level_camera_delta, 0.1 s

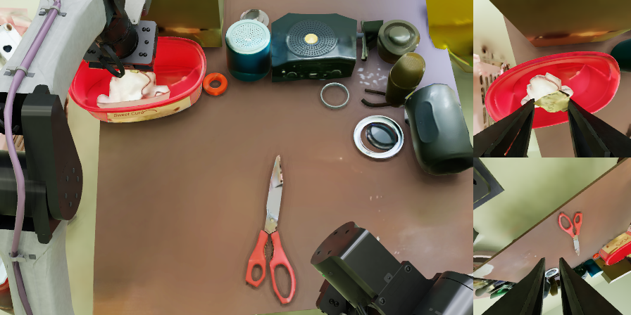R 108 708 141, -19 93 32, -85 -32 41, 19. L -190 737 511, 3 97 24, 100 0 -10, 45. Camera 833, -3 91 42, 100 4 0

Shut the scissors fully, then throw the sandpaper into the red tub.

R500500500500500500501 L501498500500500500492
